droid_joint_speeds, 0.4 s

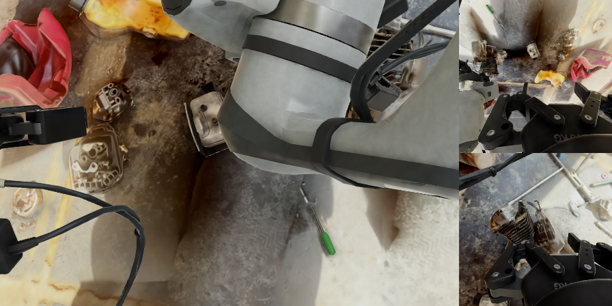R joints 20 26 28 -102 -38 108 -57, 487 51 187, 16 -41 -90, -85 -52 9, 68. L joints 3 -63 8 -160 5 125 7, 349 364 402, 46 2 -89, -1 100 1, 88. Camera 153 19 855, 31 29 -90, 8 -96 -28

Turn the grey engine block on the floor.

[0.36, 0.83, -0.02, 1.11, -0.15, -0.58, -0.86, 0.22, 0.00, 0.00, 0.00, 0.00, 0.00, 0.00, 0.00, 0.00]
